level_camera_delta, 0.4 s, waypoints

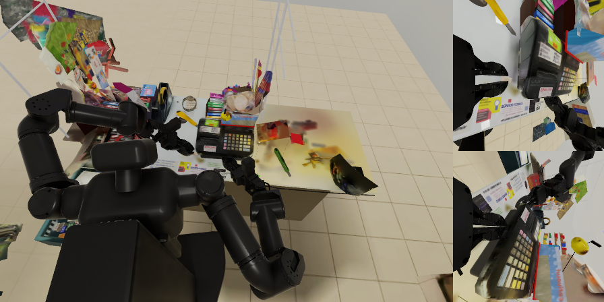R 8 895 560, -58 25 78, 81 4 59, 0. L -158 921 620, 67 74 3, 4 0 -100, 14. Camera 943, 2 83 56, 100 -2 0

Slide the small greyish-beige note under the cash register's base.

R500500500 L515503498499500497499
